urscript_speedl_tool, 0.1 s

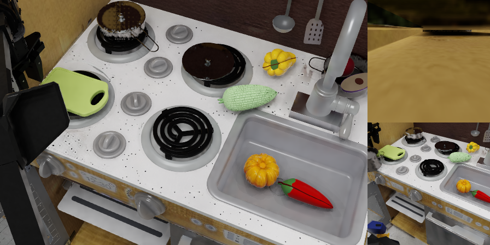R -236 515 467, -1 100 1, 40 -1 91, 27. Camera 672, 0 80 60, 100 0 0

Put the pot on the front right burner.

speedl(in_tool([-0.005, -0.003, 0.020, 0.00, 0.00, 0.00]), a=5)
rq_move(137)
